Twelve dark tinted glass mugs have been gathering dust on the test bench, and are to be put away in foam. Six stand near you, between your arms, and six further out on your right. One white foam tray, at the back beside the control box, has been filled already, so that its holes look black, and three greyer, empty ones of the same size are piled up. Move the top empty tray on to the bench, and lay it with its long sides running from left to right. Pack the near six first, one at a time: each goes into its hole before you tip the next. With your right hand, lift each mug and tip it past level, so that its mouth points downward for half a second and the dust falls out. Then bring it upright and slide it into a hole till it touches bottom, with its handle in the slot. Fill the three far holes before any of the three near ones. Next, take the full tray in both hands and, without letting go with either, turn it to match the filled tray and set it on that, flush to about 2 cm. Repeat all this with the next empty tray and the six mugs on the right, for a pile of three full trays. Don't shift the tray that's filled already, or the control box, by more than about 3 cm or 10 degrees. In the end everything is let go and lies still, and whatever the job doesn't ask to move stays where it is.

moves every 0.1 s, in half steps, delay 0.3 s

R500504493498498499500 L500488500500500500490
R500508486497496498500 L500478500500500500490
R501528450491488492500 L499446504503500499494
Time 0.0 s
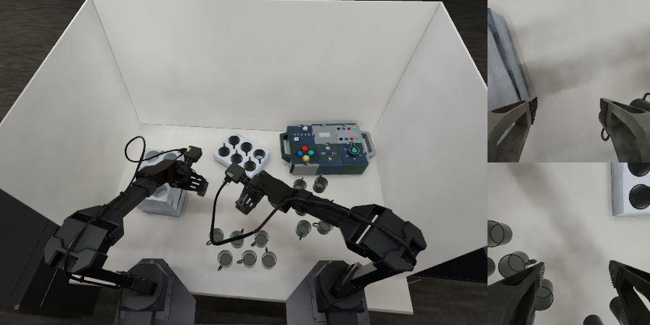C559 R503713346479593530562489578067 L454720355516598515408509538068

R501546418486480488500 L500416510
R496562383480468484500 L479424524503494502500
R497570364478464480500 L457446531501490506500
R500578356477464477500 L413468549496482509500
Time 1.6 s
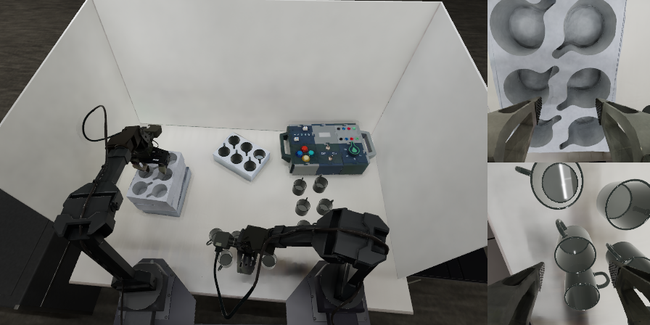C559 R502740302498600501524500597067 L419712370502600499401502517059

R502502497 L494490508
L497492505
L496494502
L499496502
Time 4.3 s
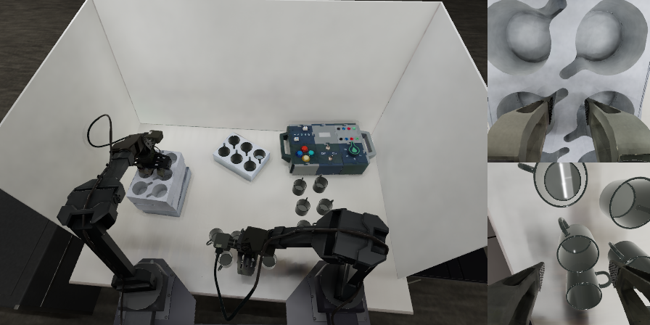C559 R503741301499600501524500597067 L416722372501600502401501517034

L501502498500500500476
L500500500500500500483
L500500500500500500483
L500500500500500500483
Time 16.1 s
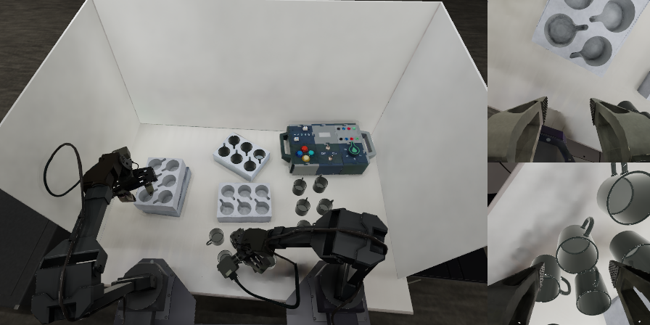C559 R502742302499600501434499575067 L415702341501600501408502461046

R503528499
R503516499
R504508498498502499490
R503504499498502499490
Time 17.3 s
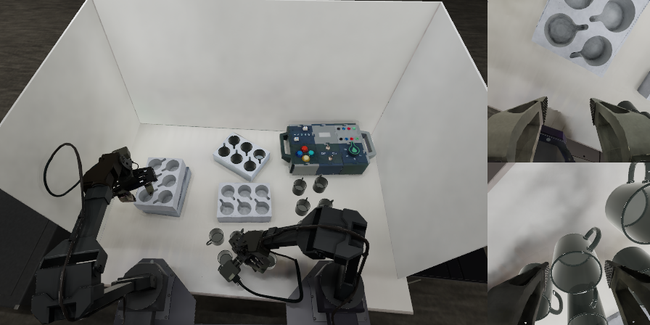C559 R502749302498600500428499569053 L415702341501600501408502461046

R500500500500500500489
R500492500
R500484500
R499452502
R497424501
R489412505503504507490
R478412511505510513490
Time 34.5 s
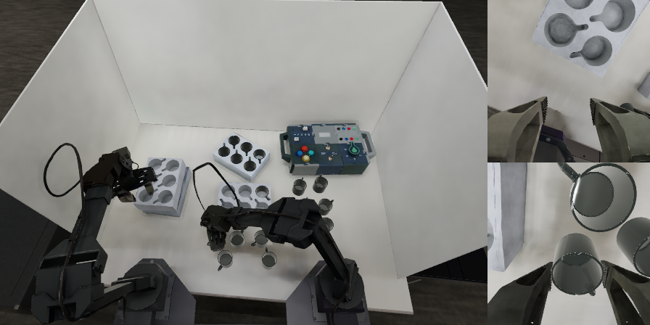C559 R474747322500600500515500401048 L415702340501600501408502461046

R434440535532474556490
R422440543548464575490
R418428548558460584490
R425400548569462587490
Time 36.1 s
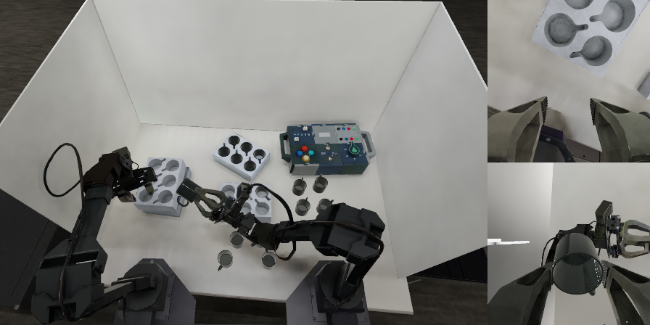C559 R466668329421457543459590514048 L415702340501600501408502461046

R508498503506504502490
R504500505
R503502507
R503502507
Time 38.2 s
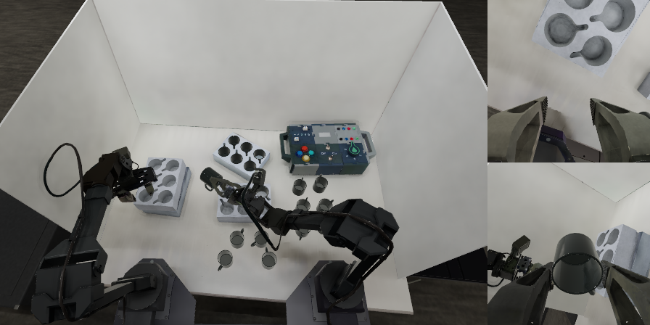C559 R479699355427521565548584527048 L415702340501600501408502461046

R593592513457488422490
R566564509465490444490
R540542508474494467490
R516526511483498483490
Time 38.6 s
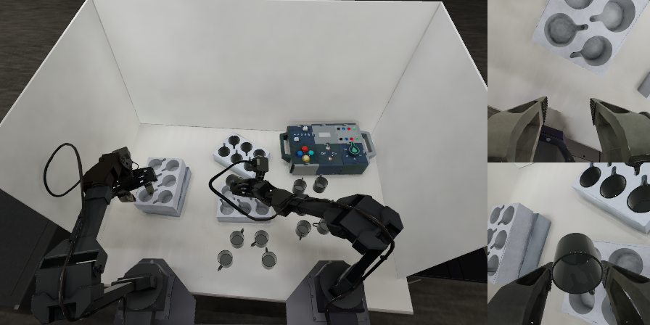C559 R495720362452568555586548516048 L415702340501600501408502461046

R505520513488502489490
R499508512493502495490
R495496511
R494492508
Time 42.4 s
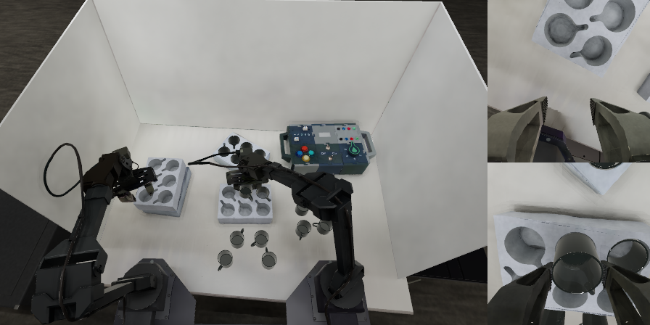C559 R501738365494600503600506507048 L415702340501600501408502461046

R497522505
R497520508
R496518509
R497512508
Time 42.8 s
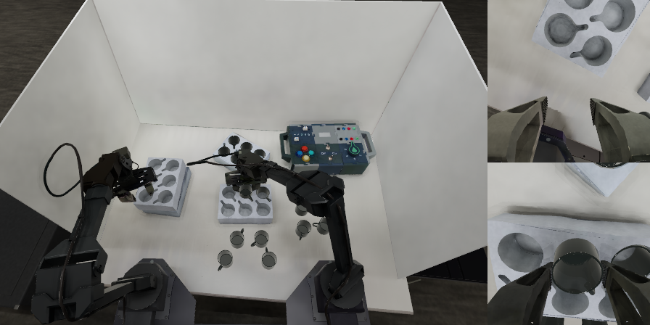C559 R500742365497600500600503507048 L415702340501600501408502461046

R498506503
hold
hold
hold
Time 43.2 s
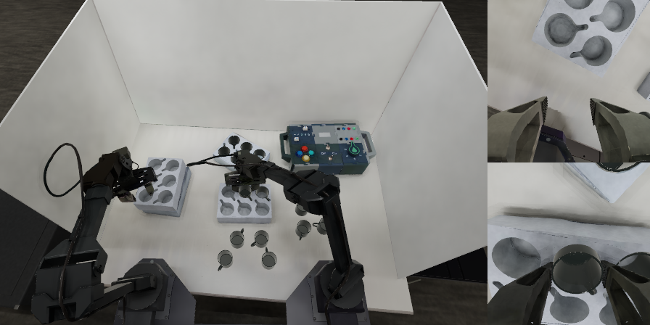C559 R499744366497600500600503507048 L415702340501600501408502461046

R499500502500500500514
R500500500500500500510
R500500500500500500506
hold
hold
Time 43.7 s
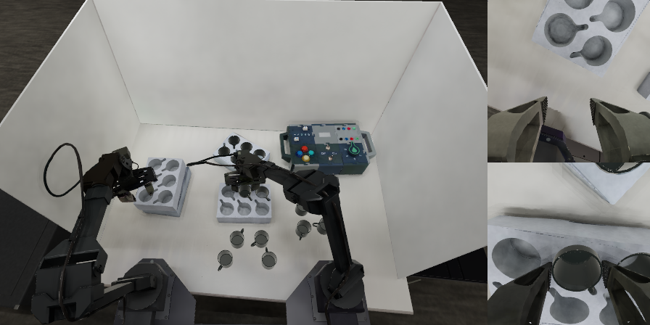C559 R499744367497600500600503507054 L415702340501600501408502461046

hold
R501496498500500500510
R501490498500500500510
R501474491500498500506
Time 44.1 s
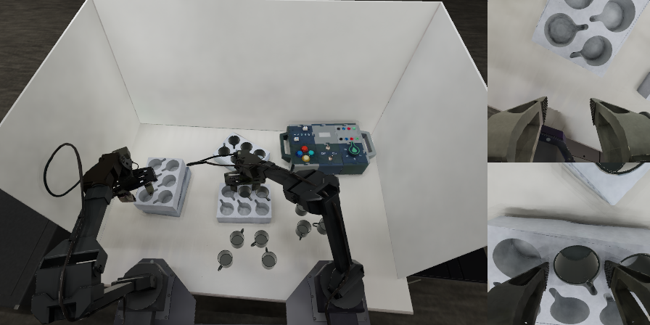C559 R499744367497600500600503507057 L415702340501600501408502461046

R499460484
R490460447503496499500
R484472407
R473482367501492498500
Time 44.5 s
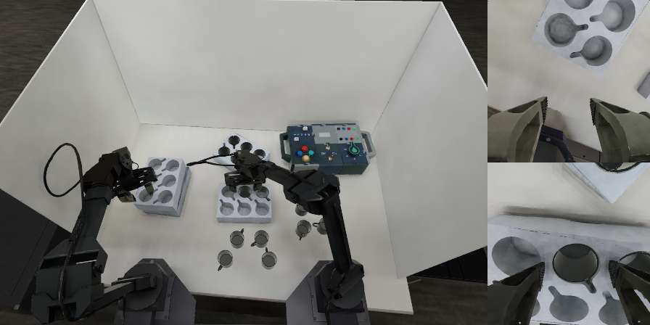C559 R500743366497600499600503507067 L415702340501600501408502461046

R471488349501488498500
R474494344501488498500
R477498343501490498500
R484502368501492498500
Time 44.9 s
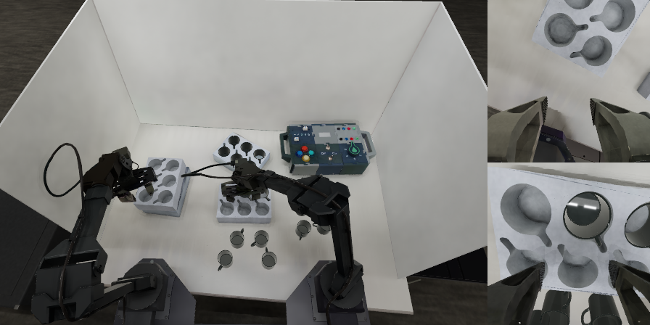C559 R497739351497600500600503509067 L415702340501600501408502461046

R490502396503492499500
R499504438
R503502468
R506502487
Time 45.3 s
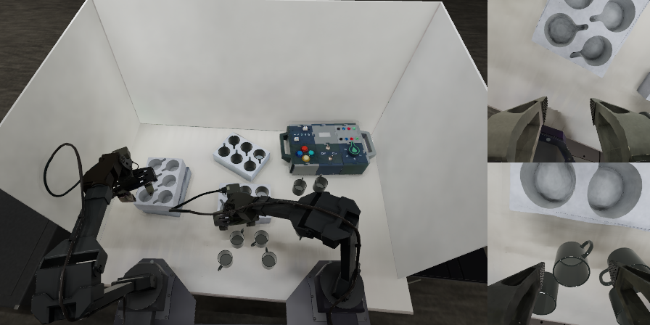C559 R491739324498600500599502514067 L415702340501600501408502461046

R506500492
R506500492
R506500492
R505500493
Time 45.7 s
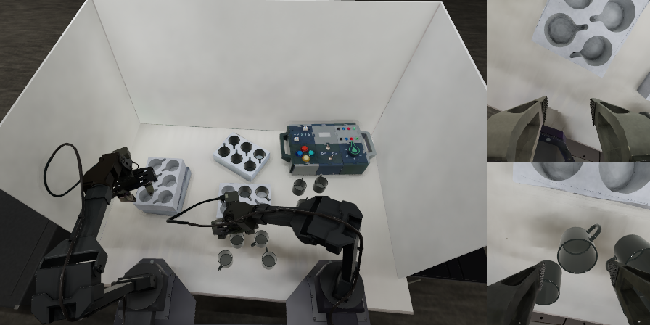C559 R491739321497600501599502515067 L415702340501600501408502461046

R502500497
hold
hold
hold
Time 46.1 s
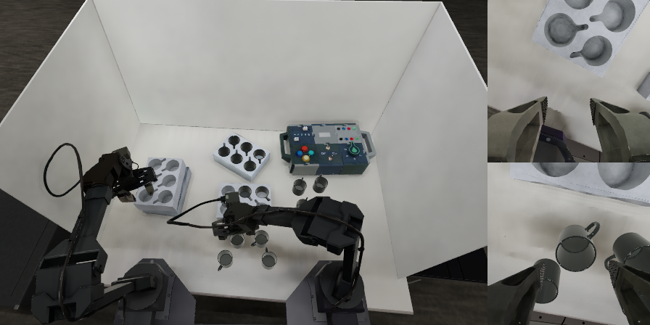C559 R491739320498600501599502515067 L415702340501600501408502461046

R501504498
R501508498
R500526500
R500542500
R503554499
R504554498
R504538498
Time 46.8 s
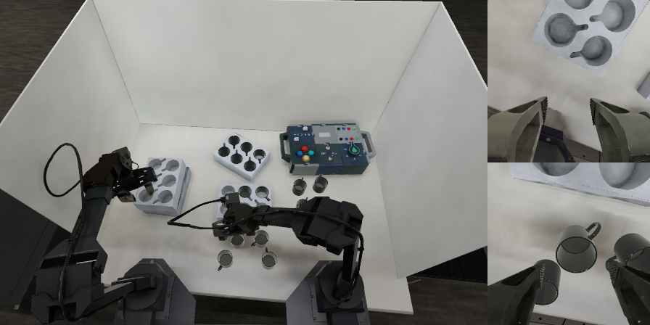C559 R491741320497600501599503515067 L415702340501600501408502461046

R504524498
R504514501498500496490
R506512499498500496490
R503510499499500497494
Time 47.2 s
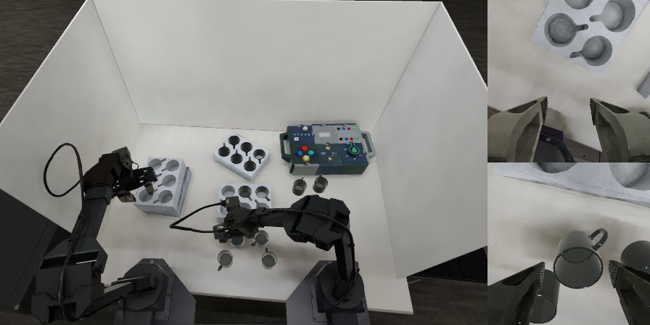C559 R491748320497600501599503515067 L415702340501600501408502461046

R502506501
R502506501
R501506498
R500506500498500499479
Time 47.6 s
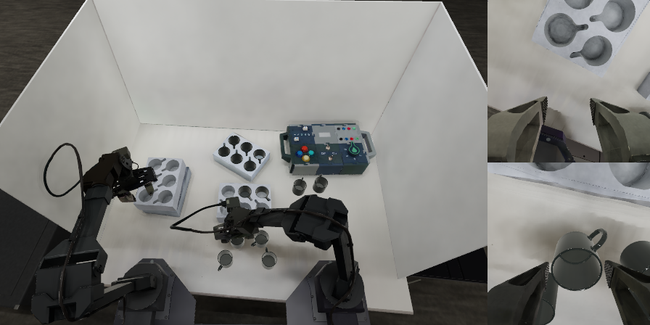C559 R492748320498600501599502515057 L415702340501600501408502461046

R500504500498500499479
R499502502500500500487
R499502502500500500487
R499502502500500500487
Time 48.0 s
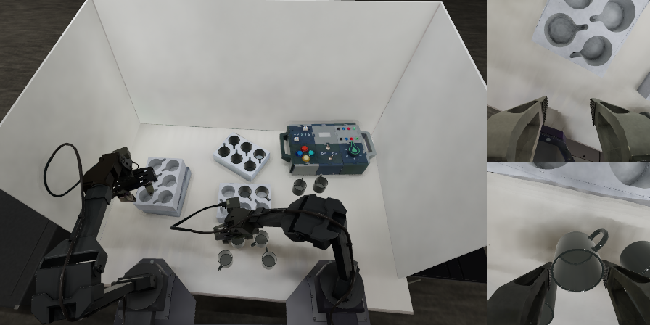C559 R492749320499600501599501515050 L415702340501600501408502461046

R499494502
R500486500
R500452500
R499422502
R486404510504502508490
R476402513507504515490
R446424533518516537490
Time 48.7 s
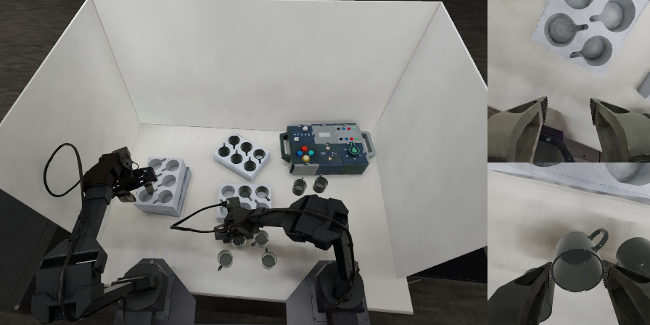C559 R493746319501600500599499515050 L415702340501600501408502461046

R415440553531526558490
R391438573536534581490
R382426579537536594490
R388400581535534604490
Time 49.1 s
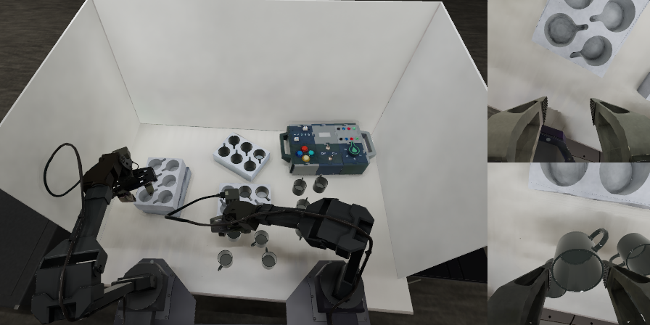C559 R487733323488599507599512509050 L415702340501600501408502461046

R400380577533532608490
R423358569530530611490
R440344558528526611490
R463332543526518613490
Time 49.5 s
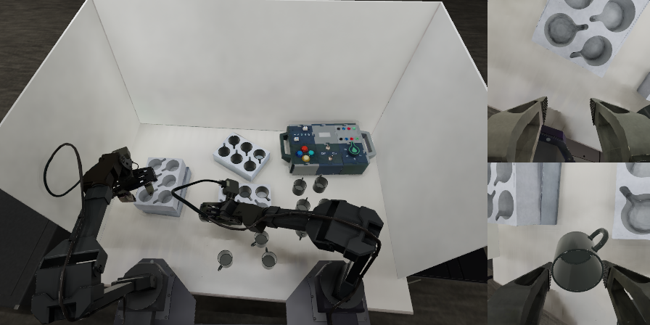C559 R464718337437569536572569496050 L415702340501600501408502461046

R484330530525514612490
R511332515525506612490
R530334502525500612490
R546358490523494596490
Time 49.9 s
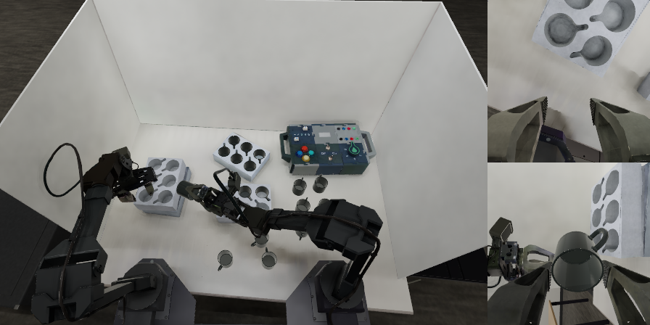C559 R456694344416516551520598501050 L415702340501600501408502461046

R552382485522492581490
R537424489516494550490
R523454494510498528490
R511476498505500513490
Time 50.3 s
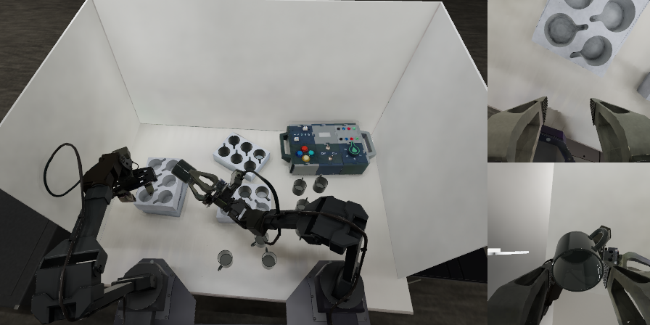C559 R461666343426452548452587513050 L415702340501600501408502461046

R506484502503502507490
R505488503
R505488503
R503488502
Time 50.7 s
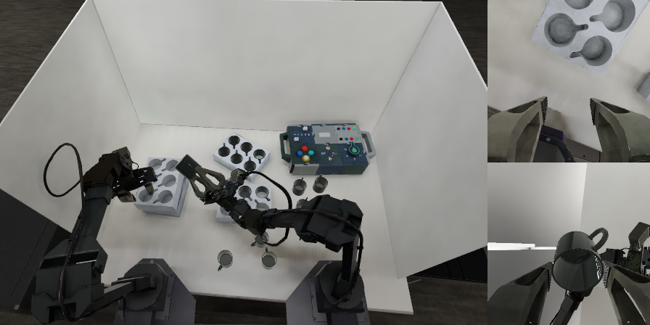C559 R464662343431443545443581515050 L415702340501600501408502461046

R503488502
R503490502
R504492501
R503494499
R501494498
R501494498
R503494499
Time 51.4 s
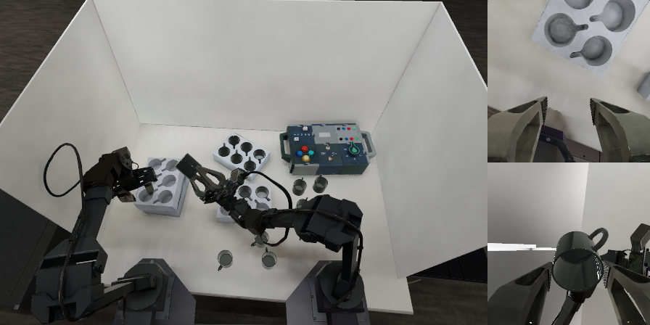C559 R464661343432442546442580516050 L415702340501600501408502461046

hold
hold
hold
hold
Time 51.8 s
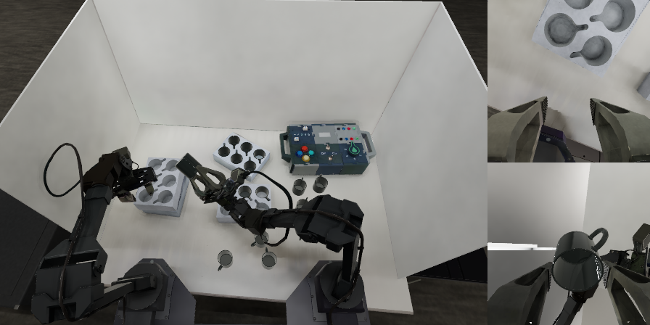C559 R464660343433442545442580516050 L415702340501600501408502461046

hold
R497510505496498495490
R495518514490498493490
R489554541465496481490
R486588566441494469490
R496630580416498456490
R510656584399504452490
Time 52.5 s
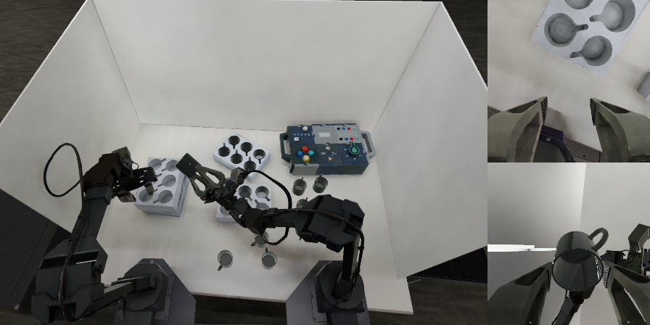C559 R463663344430446547445582512050 L415702340501600501408502461046

R532670570390514451490
R548670557388520454490
R567658537389530457490
R583652521391538457490
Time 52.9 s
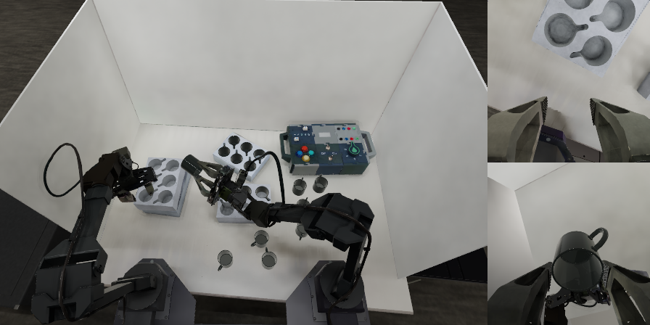C559 R463690359422503563470585458050 L415702340501600501408502461046

R587628501401542461490
R587608487410542465490
R564582488436532470490
R543562494457522475490
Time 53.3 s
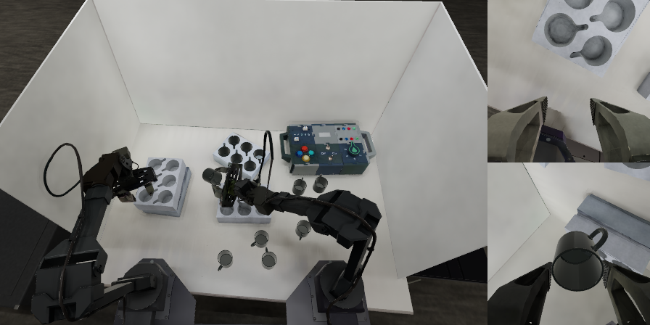C559 R474714364440556557475554420050 L415702340501600501408502461046

R522544503476510481490
R512538508483504486490
R506526509491502492490
R504518505493502495490
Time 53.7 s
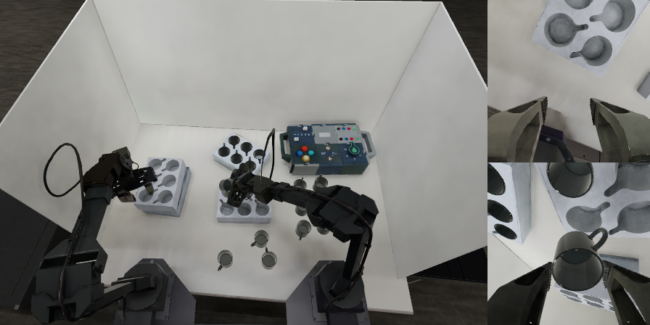C559 R485726363460583540466527410050 L415702340501600501408502461046

R500512500
R503510499
R500510500
R501510498
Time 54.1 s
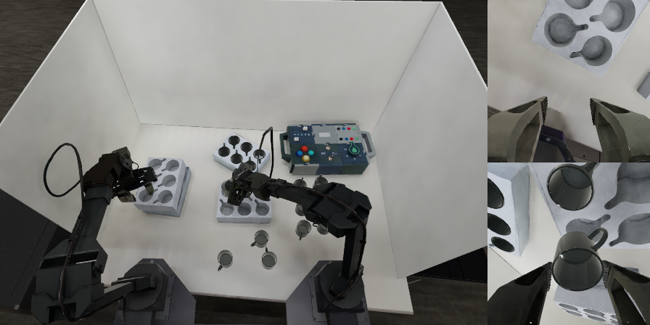C559 R486729364464586536467525409050 L415702340501600501408502461046

R500506500
hold
hold
hold
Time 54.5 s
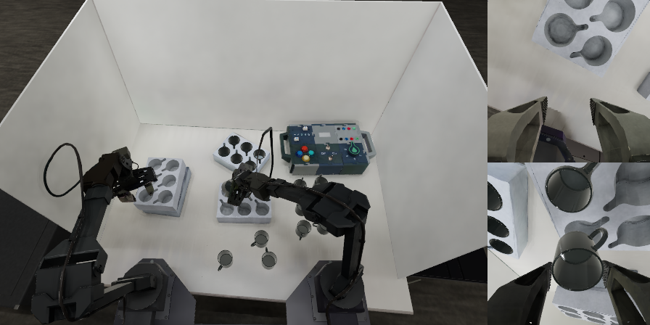C559 R486730364465587536467524409050 L415702340501600501408502461046

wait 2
R493506495497500498490
R488512492495500497490
R487518494493500495490
R488520492493498493490
R492516494493498493490
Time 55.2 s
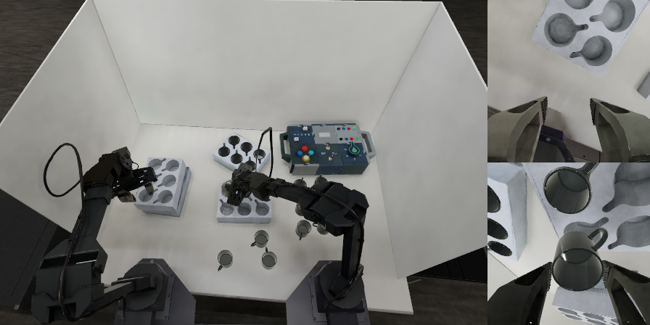C559 R486731364466587534466523409050 L415702340501600501408502461046

R495512494493498493490
R498510496493498493490
R501508496491498492490
R502504497491498492490
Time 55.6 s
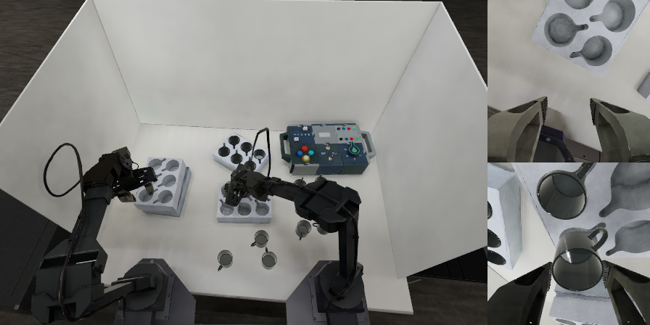C559 R485734364469590531467520408050 L415702340501600501408502461046

R502502497491498492490
R501502496490500490490
R502502497488500489490
R502502497486500488490
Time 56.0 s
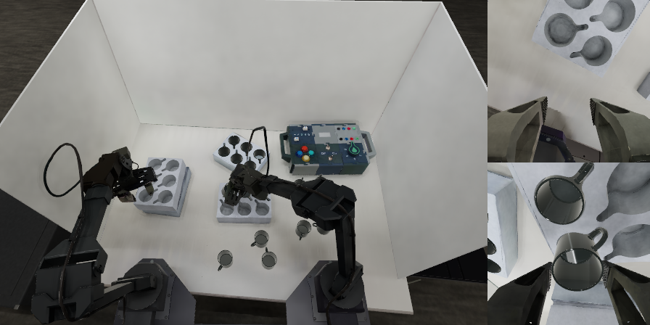C559 R485735364474593525468516407050 L415702340501600501408502461046

R503504495485498487490
R503506495485500487490
R503506495484500484490
R502506497483500483490
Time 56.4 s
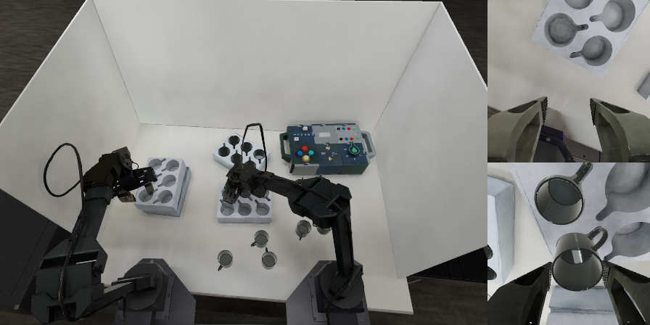C559 R485735364480596519469512406050 L415702340501600501408502461046

R502508494481500482490
R502510497483500483490
R501512498483500483490
R501516498484500484490
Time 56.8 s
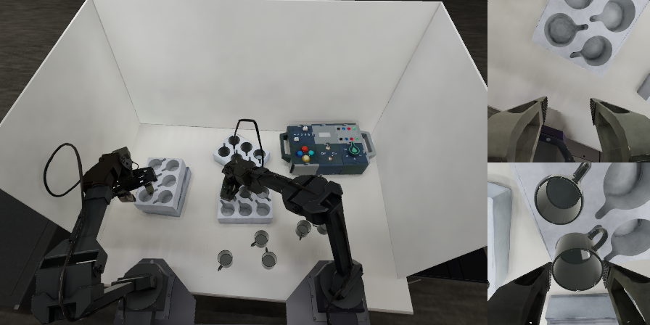C559 R484736364486598511470506405050 L415702340501600501408502461046

R498518499486500488490
R500520500491500492490
R500518500495500494490
R496516502
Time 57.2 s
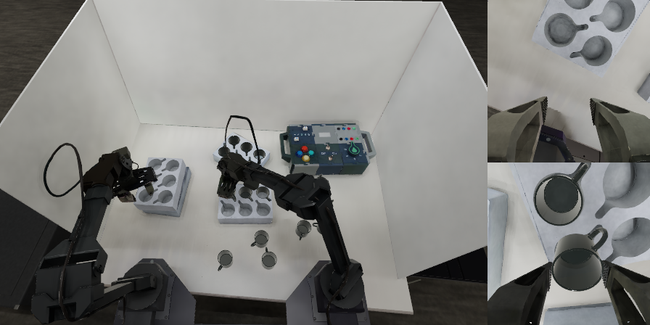C559 R484738365495600502471500404050 L415702340501600501408502461046

R495516504
R495518507
R493516510
R497510508
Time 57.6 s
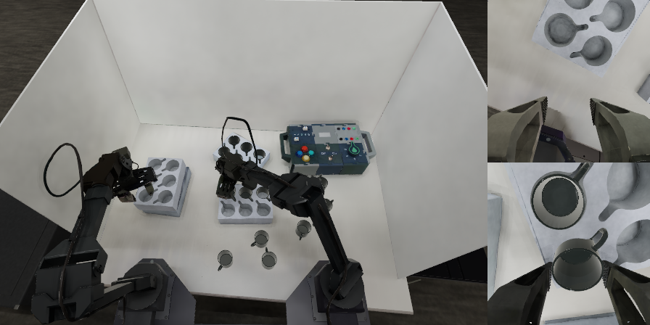C559 R483742365498600498471498404050 L415702340501600501408502461046

R498502503
R498496503
R498496503
R497496501
